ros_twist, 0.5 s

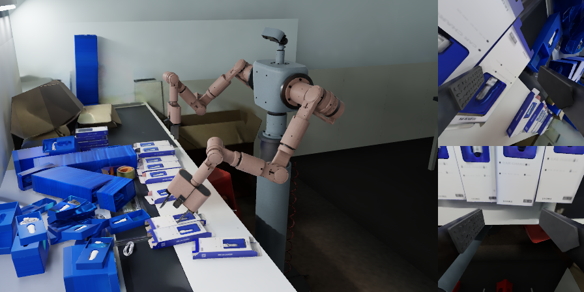R 434 -419 138, 3 0 -100, -1 -100 0, 82. L 639 342 73, 45 -37 -81, 62 -52 58, 82. Camera 944 1739 874, -32 -88 -34, -94 34 0

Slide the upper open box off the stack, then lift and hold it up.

right_twist: {linear: {x: 0.000, y: 0.000, z: 0.000}, angular: {x: 0.00, y: 0.00, z: 0.00}}
right_gripper: {position: 0.082}
left_twist: {linear: {x: -0.003, y: 0.059, z: -0.001}, angular: {x: 0.00, y: 0.00, z: 0.00}}
left_gripper: {position: 0.082}
